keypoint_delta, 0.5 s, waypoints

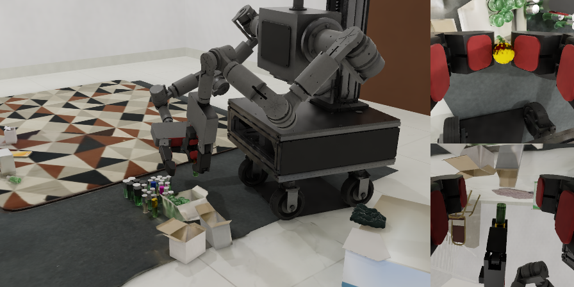R -113 762 1788, 32 35 -88, 93 6 36, 106. L -74 708 1684, -12 94 31, -33 -33 88, 2. Camera 947, 0 34 94, 100 0 0

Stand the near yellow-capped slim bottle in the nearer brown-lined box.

R507485507520500497453606551 L530542452510515455524505474
